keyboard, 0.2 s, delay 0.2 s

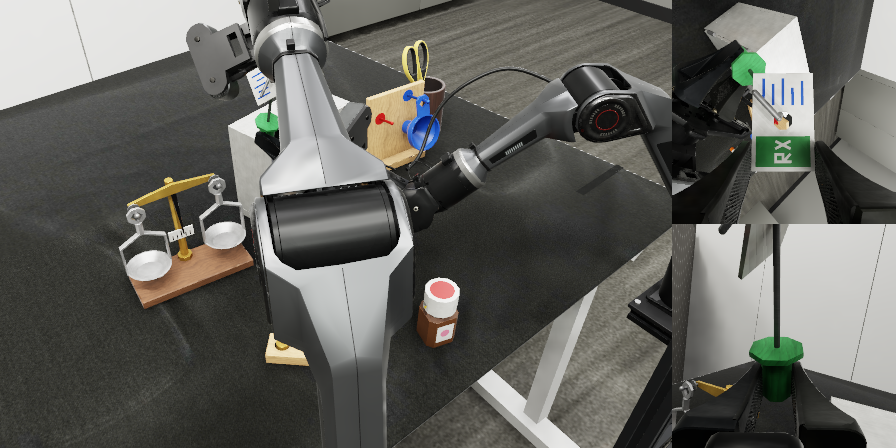R -95 436 723, -88 -27 39, 44 -14 89, 20. L -62 324 691, -4 67 74, -35 -70 62, 43. Camera 685, 0 64 77, 100 1 0

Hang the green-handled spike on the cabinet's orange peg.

R> d4 r2 w8 i5 e2 l3 x13 L> d1 f1 w1 x5
